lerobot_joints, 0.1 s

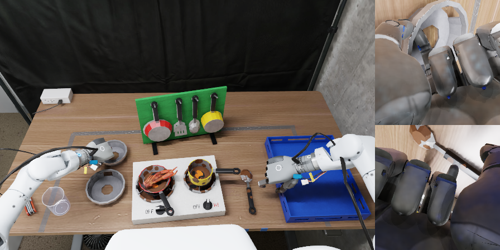R joints -40 -68 -12 -89 -99 78 -37, 413 -327 81, 21 -7 -98, -40 -92 -2, 35, tips -64 -141 233, -61 -186 234, -30 -144 134, -9 -147 130, 10 -154 122. L joints 35 60 30 -88 79 -34 -1, 582 326 31, 36 35 -86, 80 -60 9, 3, tips -54 162 218, -55 174 221, -30 153 127, -9 155 124, 10 161 115. Camera -88 3 1013, 66 -3 -75, -4 -100 0
{"right_j1.pos": -39.7, "right_j2.pos": -67.7, "right_j3.pos": -12.1, "right_j4.pos": -89.3, "right_j5.pos": -99.0, "right_j6.pos": 77.6, "right_j7.pos": -36.6, "right_grip.pos": 36, "right_thumb_x.pos": -64.1, "right_thumb_y.pos": -140.7, "right_thumb_z.pos": 233.0, "right_index_x.pos": -60.7, "right_index_y.pos": -185.9, "right_index_z.pos": 233.7, "right_middle_x.pos": -29.8, "right_middle_y.pos": -144.4, "right_middle_z.pos": 133.8, "right_ring_x.pos": -9.0, "right_ring_y.pos": -146.6, "right_ring_z.pos": 130.4, "right_little_x.pos": 10.0, "right_little_y.pos": -153.6, "right_little_z.pos": 122.4, "left_j1.pos": 34.9, "left_j2.pos": 60.0, "left_j3.pos": 30.2, "left_j4.pos": -87.8, "left_j5.pos": 79.5, "left_j6.pos": -34.2, "left_j7.pos": -1.3, "left_grip.pos": 3, "left_thumb_x.pos": -54.0, "left_thumb_y.pos": 161.9, "left_thumb_z.pos": 218.3, "left_index_x.pos": -55.4, "left_index_y.pos": 174.5, "left_index_z.pos": 220.6, "left_middle_x.pos": -30.0, "left_middle_y.pos": 153.3, "left_middle_z.pos": 127.4, "left_ring_x.pos": -9.1, "left_ring_y.pos": 155.0, "left_ring_z.pos": 123.5, "left_little_x.pos": 10.2, "left_little_y.pos": 160.8, "left_little_z.pos": 115.3}

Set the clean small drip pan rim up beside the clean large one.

{"right_j1.pos": -33.1, "right_j2.pos": -69.1, "right_j3.pos": -21.1, "right_j4.pos": -87.9, "right_j5.pos": -98.5, "right_j6.pos": 76.3, "right_j7.pos": -36.6, "right_grip.pos": 36, "right_thumb_x.pos": -64.1, "right_thumb_y.pos": -140.6, "right_thumb_z.pos": 233.0, "right_index_x.pos": -60.8, "right_index_y.pos": -186.0, "right_index_z.pos": 233.7, "right_middle_x.pos": -29.8, "right_middle_y.pos": -144.3, "right_middle_z.pos": 134.0, "right_ring_x.pos": -9.0, "right_ring_y.pos": -146.7, "right_ring_z.pos": 130.4, "right_little_x.pos": 10.0, "right_little_y.pos": -153.6, "right_little_z.pos": 122.4, "left_j1.pos": 34.9, "left_j2.pos": 59.9, "left_j3.pos": 30.3, "left_j4.pos": -87.6, "left_j5.pos": 79.7, "left_j6.pos": -34.0, "left_j7.pos": -1.3, "left_grip.pos": 0, "left_thumb_x.pos": -54.1, "left_thumb_y.pos": 161.6, "left_thumb_z.pos": 218.5, "left_index_x.pos": -55.5, "left_index_y.pos": 174.8, "left_index_z.pos": 220.7, "left_middle_x.pos": -30.0, "left_middle_y.pos": 153.3, "left_middle_z.pos": 127.4, "left_ring_x.pos": -9.0, "left_ring_y.pos": 155.0, "left_ring_z.pos": 123.6, "left_little_x.pos": 10.2, "left_little_y.pos": 160.8, "left_little_z.pos": 115.3}
